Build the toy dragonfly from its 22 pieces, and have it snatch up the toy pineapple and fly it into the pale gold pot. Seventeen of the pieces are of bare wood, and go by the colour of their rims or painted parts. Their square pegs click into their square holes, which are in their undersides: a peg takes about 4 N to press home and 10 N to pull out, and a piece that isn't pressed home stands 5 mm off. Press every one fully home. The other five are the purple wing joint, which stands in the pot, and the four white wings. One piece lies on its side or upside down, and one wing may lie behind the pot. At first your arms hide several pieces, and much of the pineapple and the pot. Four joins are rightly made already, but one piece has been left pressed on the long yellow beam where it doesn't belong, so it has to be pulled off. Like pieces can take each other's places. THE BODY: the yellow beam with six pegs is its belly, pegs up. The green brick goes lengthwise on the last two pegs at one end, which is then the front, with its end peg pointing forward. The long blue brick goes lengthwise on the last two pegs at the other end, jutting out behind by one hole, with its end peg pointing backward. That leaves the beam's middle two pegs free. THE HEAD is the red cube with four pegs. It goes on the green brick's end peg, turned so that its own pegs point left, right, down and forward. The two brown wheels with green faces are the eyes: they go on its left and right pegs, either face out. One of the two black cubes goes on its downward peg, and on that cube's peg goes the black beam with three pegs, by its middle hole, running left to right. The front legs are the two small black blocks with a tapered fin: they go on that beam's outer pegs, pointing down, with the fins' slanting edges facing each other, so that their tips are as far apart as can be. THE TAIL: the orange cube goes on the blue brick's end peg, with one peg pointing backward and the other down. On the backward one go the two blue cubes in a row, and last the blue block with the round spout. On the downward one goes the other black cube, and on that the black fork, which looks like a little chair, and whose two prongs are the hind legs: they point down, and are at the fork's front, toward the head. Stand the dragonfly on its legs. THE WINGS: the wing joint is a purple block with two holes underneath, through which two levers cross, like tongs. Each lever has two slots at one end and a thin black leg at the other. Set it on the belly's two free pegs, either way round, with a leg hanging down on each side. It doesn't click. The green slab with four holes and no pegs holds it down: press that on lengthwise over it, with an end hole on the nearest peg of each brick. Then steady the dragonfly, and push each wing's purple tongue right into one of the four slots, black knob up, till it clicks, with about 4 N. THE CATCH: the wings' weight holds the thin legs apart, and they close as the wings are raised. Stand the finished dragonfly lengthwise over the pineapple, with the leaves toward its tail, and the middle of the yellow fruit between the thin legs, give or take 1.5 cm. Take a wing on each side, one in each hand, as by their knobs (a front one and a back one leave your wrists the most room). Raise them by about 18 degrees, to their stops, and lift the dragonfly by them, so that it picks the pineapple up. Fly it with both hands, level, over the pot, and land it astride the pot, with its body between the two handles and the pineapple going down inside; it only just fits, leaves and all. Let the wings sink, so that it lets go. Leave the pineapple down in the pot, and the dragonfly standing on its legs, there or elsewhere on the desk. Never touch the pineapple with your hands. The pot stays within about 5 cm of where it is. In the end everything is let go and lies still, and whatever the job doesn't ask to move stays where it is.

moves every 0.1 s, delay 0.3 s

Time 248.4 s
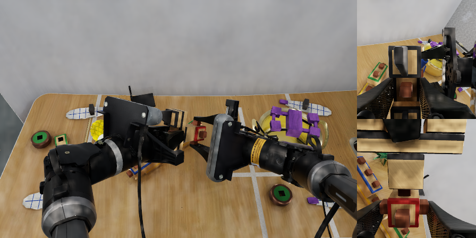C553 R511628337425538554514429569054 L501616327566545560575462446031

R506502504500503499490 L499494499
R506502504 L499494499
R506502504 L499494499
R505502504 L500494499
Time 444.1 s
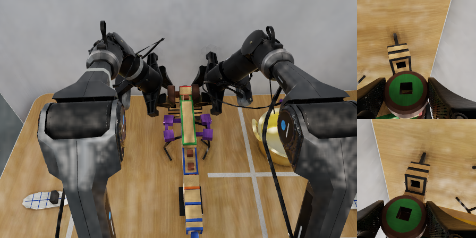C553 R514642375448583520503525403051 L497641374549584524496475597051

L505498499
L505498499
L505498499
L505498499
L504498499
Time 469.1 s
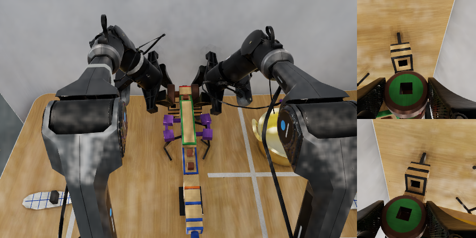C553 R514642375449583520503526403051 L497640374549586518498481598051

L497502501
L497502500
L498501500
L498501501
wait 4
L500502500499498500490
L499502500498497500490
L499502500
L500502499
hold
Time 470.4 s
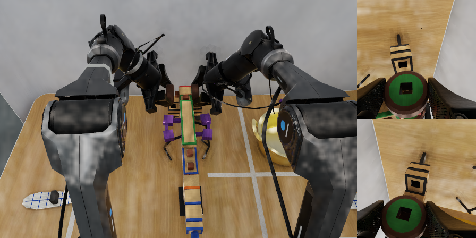C553 R514642375449583520503526403051 L496640374548586518497481598051

hold
hold
hold
hold
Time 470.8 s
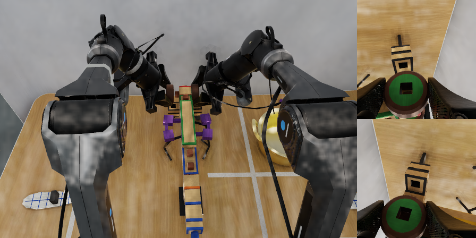C553 R514642375449583520503526403051 L496640374548586518496482598051

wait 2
L501502499
L503502499
L504502500
L504501500
L505500501
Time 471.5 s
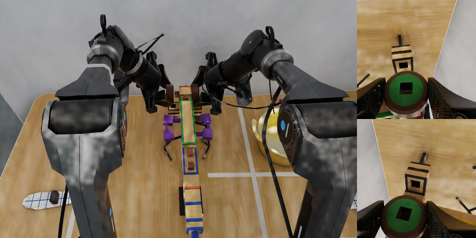C553 R514642375449583520503526403051 L496640374548586518496482598051

L506500501
L506500501
L504499501
L504500501
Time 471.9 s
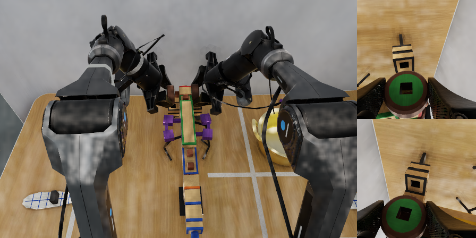C553 R514642375449583520503526403051 L497641373548586517495483598051

L504499500
L504499500
L504499500
L504499500
L504499500
L503499500
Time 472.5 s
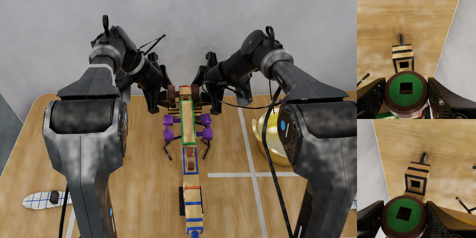C553 R514642375449583520503526403051 L497641374547586518495483598051

L502499499
L502499499
L502499499
hold
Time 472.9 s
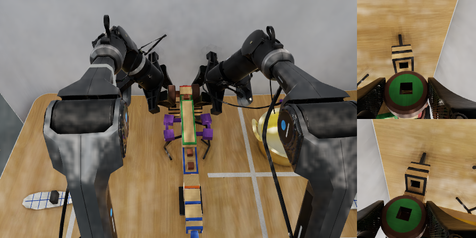C553 R514642375449583521503525403051 L497641374547586518495482598051

hold
L497500500
L493500500
L492500500
L491500500
L491500500
L492500500
L493500500
L493500500
L493500500
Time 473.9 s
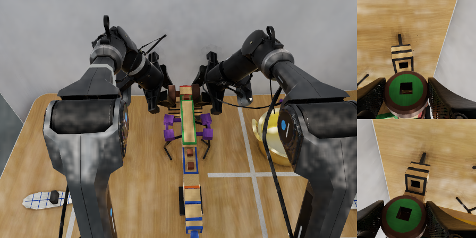C553 R514642375449583521502525403051 L497641374547586518496482598051

L494500501
L497500501
hold
hold
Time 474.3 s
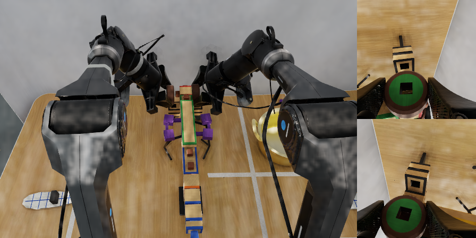C553 R514642375449583521503525403051 L496641374548586518495482598051

hold
L501500501498501500490
L502499502495502500490
L502500501496502500490
L501500499497501501490
hold
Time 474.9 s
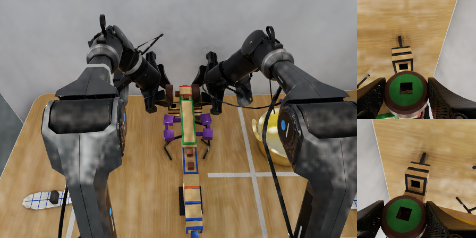C553 R514642375449583521503525403051 L496640374548586517496483598051

hold
hold
hold
hold
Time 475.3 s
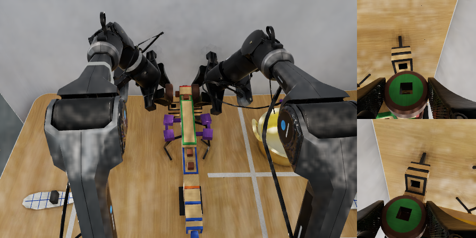C553 R514642375449583521503525403051 L496640374548587515497485599051

hold
hold
hold
hold
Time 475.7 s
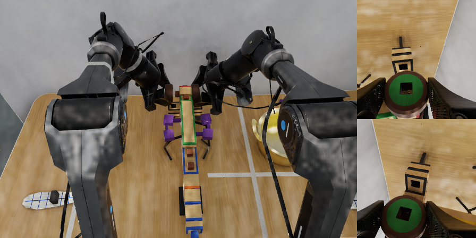C553 R514642375449583521503525403051 L496640374547587515497485599051

hold
L501500499
L501499498
L502499498
L502499498
L503499498
L504499499
L505499499
L505499499
L504499499
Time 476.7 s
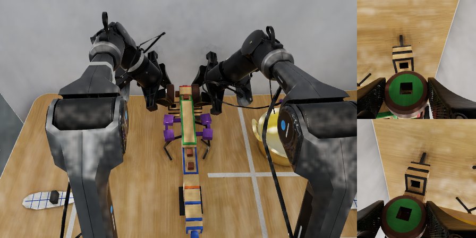C553 R514642375449583521503525403051 L497640374547587514497486599051

L505499499
L505499500
L505499500
L505499500
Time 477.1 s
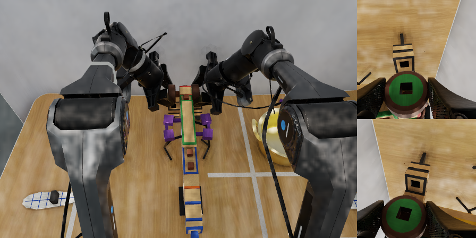C553 R514642375449583521503526403051 L497641374547587514496486599051

L505499500
L505499500
L505499500
L504499500
L504499500
L504499499
L503499499
L503500499
L503500499
L502499499
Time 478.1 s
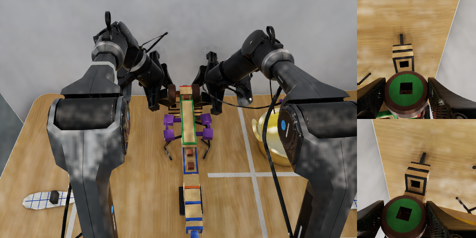C553 R514642375449583521503525403051 L498640374546587514497486599051

L502500499
L502500499
L502500499
L502500499
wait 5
L503499499499500499490
R499501499 L504498499498500498490
R497500498499499501490 L508498499498501498490
R494500497 L511497498498501497490
R491499496499498502490 L516496498498501496490
R488498494498498503490 L520495497498502495490
R487498494498498504490 L521494497498502496490
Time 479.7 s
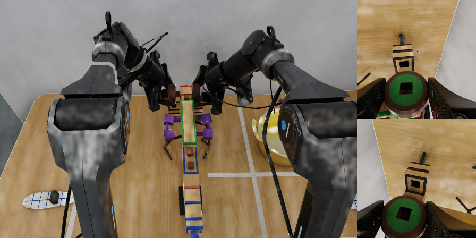C553 R514642375449583521502525403051 L498640374546587515496485599051

R485497494498498504490 L521493497498502497490
R484497493498497504490 L519493497498501496490
R483497493498497504490 L516494497498500495490
R482497493498497504490 L516495496498502494490
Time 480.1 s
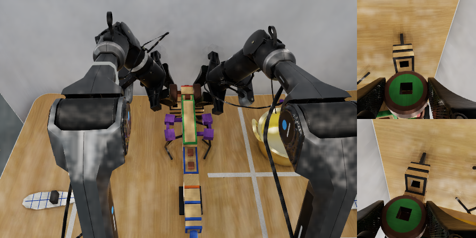C553 R515642375449583521502525403051 L499640374547587515495486599051

R482497493498497504490 L516496496498502493490
R482497493498497504490 L516495497499504494490
R482497493498497504490 L516494497499506495490
R482497493498497504490 L517494497499506497490
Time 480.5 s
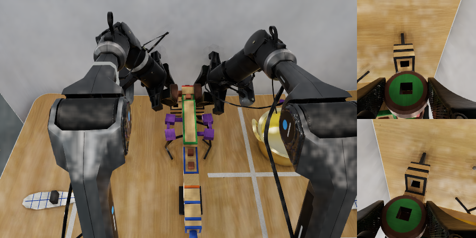C553 R516642375449583521502525403051 L499640374547587515493487599051

R482497493498497504490 L517494497499506498490
R482497493498497504490 L516493497499504497490
R482497493498497504490 L515493497499503497490
R490500497499498501490 L507496499499502500490
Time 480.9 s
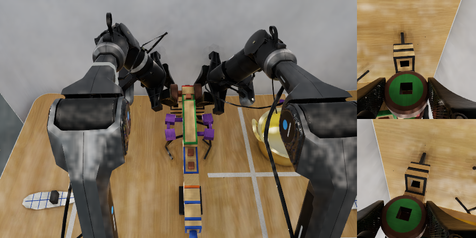C553 R516642375449583521502525403051 L499641374548586515494486599051

R498502500500499499490 L498499500499502502490
R497501499
R497501499
R496501499
R496501499
R496501499
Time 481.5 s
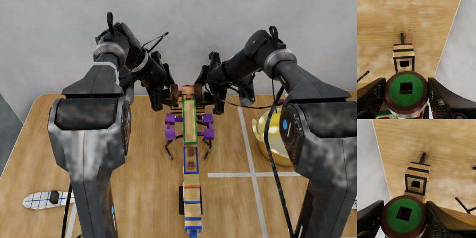C553 R516642375449583521502525403051 L499640374547587515494486599051

R497501499
R497501499
R497501499
R497501499 L501499499
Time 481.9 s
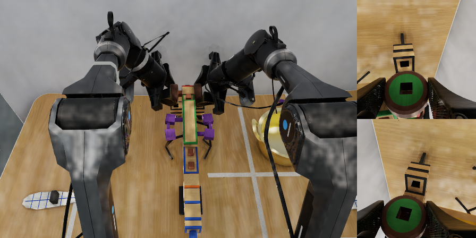C553 R516642375449583521502525403051 L499640374547587514495486599051

R497501499 L501499499
R497501499 L501499499
R498501499 L501499498
R498501499 L501499499
R498501499
R498501499 L501499499
R498501499 L501499498
R498501499
R498501499
R498501499 L498499498
R498501499 L496499498
R498501499 L495499498
R498501499 L494499498
R498501499 L494499498
L495499498
L496499498
L496499498
L496499498
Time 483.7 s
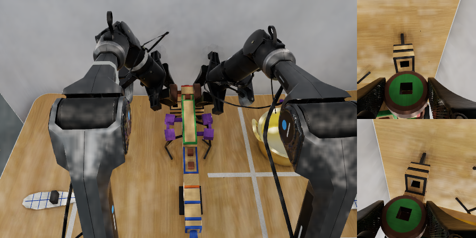C553 R515642375449583521502526403051 L499640374547587514496487599051

L497499499
L497499499
L498499499
L498499499
hold
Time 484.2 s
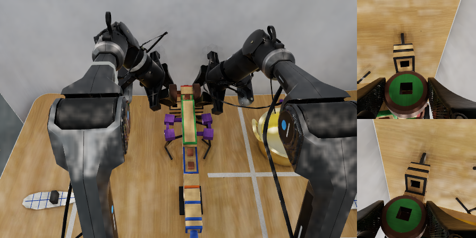C553 R515642375449583521503526403051 L498640374547587514495487599051

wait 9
L500499499500500500505
L501499499
L502499500
L503499500
L504499500
L505498500
L506498500
L507498500
L507498501
L508498501
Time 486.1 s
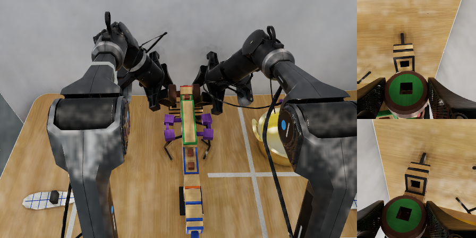C553 R515642375448583520503526403051 L498640374547587514495487599051

L508498501
L507498501
L507498501
L507498501
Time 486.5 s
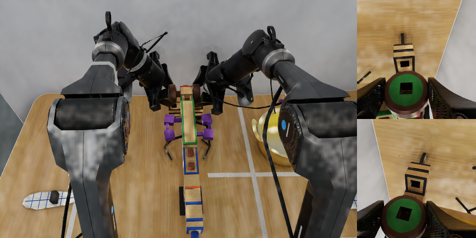C553 R515642375448583520503525403051 L498640374547587514495487599051

L507499501
L506499500
L505499500
L504499500
L504499500
L504499500
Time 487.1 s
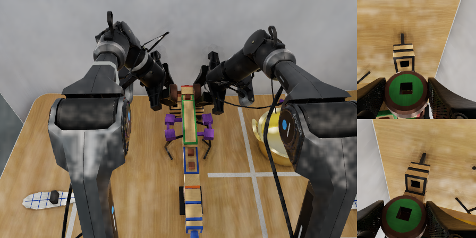C553 R515642375449583521502525403051 L499640374546588514495487599051

L503499500
L503499500
L504499499
L503499499
L503499500
L503499500
L503499499
R499500500 L498500499500501500490
R499499500 L493500499
L490500498
L487500498
R499498500501501500490 L488499498
R500496499502500500490 L489498497500499500490
R500492497504500500490 L489497495500499500490
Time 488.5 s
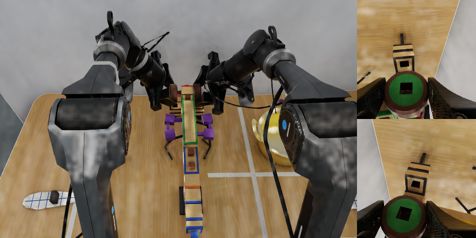C553 R515642375449583521502525403051 L498640374546587514496486599051

R500489496505500501490 L489495493501498500490
R501483494507500501490 L489492491503498500490
R501478493509499501490 L490489491504498501490
R500472493512499502490 L489488491506498501490
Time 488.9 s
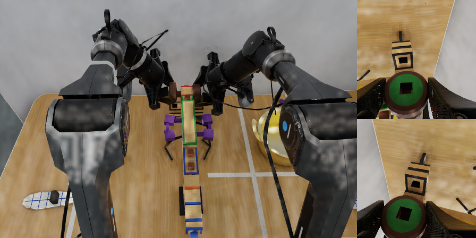C553 R515642375449583522502527404051 L498638374547587516497484599051

R500468494514500502490 L488488492506498501490
R500467493515500502490 L488488493507498501490
R501467494515500502490 L489489493508498501490
R501468494515500502490 L489490494508497501490
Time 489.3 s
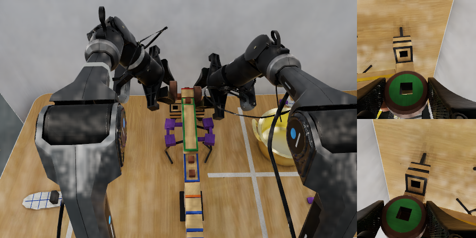C553 R515639371450582526503532405051 L499632369549585518498480598051

R501470495514500502490 L489492496508497501490
R501473497512501502490 L489495500507496502490
R500475499511501501490 L489497502506496502490
R500479501509501501490 L489501505505496502490
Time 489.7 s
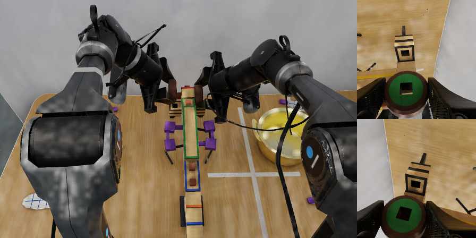C553 R515632366449579535503542409051 L499626364550584522500474597051

R500481502508501501490 L489503507504496502490
R500483504507500502490 L489505509504495501490
R500484505506500502490 L489506509503495501490
R500485505505500501490 L489506510503495501490
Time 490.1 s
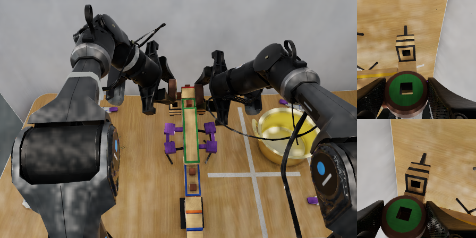C553 R515629364449576540503547412051 L499623361550583524502471596051

R501485506505501501490 L489506510503495502490
R501485506505501501490 L490506510503495502490
R501485505505501501490 L490506510503496502490
R501486505504500501490 L491505510503496502490
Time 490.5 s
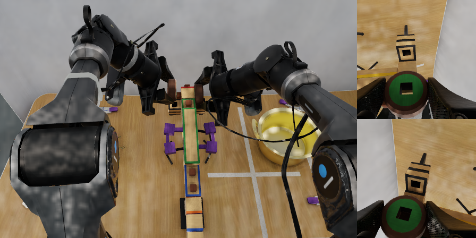C553 R515629364449576540503548413051 L498622361551583525501471596051

R501488505504501501490 L492505509503497502490
R502492504502501501490 L493504507502497502490
R503496503 L494503505
R503497503 L495502503
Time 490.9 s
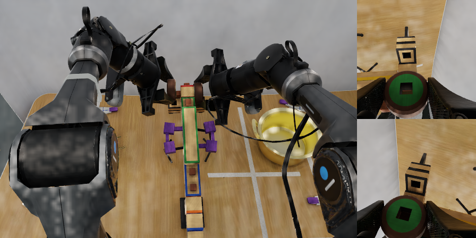C553 R515627364448575542504551414051 L498623362551582527499470595051

R504498503 L496502502
R504498503 L496502501
R503499503 L497501501
R503499502 L497501501
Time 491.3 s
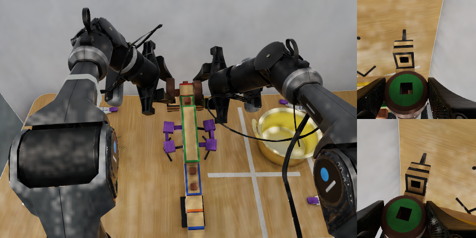C553 R514626364448574542505551414051 L497623363550582529498468595051

R503500502 L497501501
R503500502 L498500500
R502500502
R502500501
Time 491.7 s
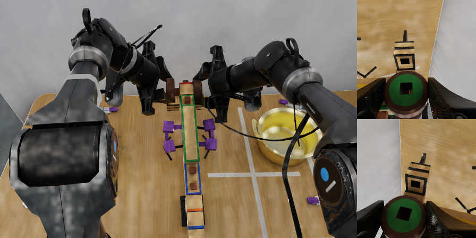C553 R514625364448574542505552415051 L497623363550582528498468595051

hold
hold
hold
hold
